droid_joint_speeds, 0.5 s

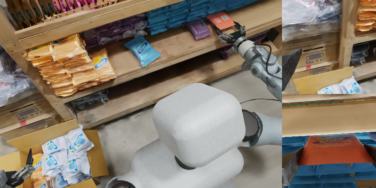R joints -147 34 101 119 -98 -4 -3, 447 -551 605, 99 -10 -12, 10 99 1, 91. L joints 129 -53 -124 -119 -67 32 56, 300 455 686, 89 -37 -26, -39 -92 -2, 101. Camera -57 180 1458, 39 -22 -90, -49 -87 0

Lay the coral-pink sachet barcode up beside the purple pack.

[0.00, -0.07, -0.11, -0.05, -0.04, -0.11, -0.03, 0.00, 0.00, 0.00, 0.00, 0.00, 0.00, 0.00, 0.00, 0.00]
